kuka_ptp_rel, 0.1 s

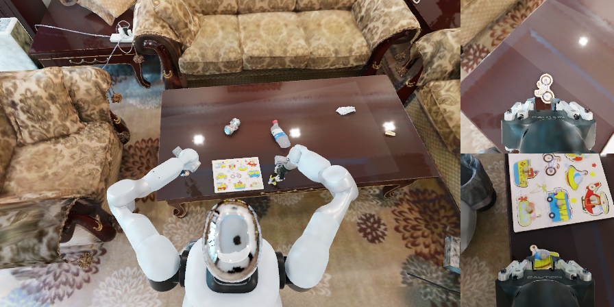R joints 25 57 -99 55 47 -1 -48, 547 -228 520, 0 31 -95, 100 -2 -1, 29. L joints -10 -51 62 -76 -148 -5 -69, 568 282 554, 21 23 -95, 74 -67 0, 30. Camera -92 -2 1929, 50 2 -87, 2 -100 -1

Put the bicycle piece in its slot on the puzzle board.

R: PTP_REL {A1 0.03, A2 -0.13, A3 -0.05, A4 0.21, A5 -0.08, A6 0.08, A7 0.45}
R: GRIP(0.0)
L: GRIP(30.3)
